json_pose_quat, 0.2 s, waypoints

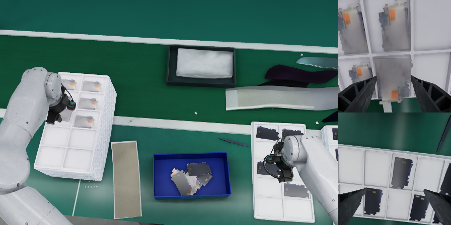R 320 -401 143, 0 0 -100, 100 5 0, 82. L 486 418 225, 2 9 -100, -99 14 -1, 50. Camera 74 -14 1277, 37 2 -93, 3 -100 -1
{"right": {"position": [0.320, -0.401, 0.143], "rotation": [0.001, 0.690, 0.724, -0.001], "gripper": 0.082}, "left": {"position": [0.486, 0.418, 0.225], "rotation": [0.038, -0.656, 0.753, 0.028], "gripper": 0.050}}

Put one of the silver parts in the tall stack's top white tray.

{"right": {"position": [0.321, -0.402, 0.144], "rotation": [0.000, 0.689, 0.724, -0.002]}, "left": {"position": [0.492, 0.432, 0.203], "rotation": [0.043, -0.678, 0.733, 0.029], "gripper": 0.040}}
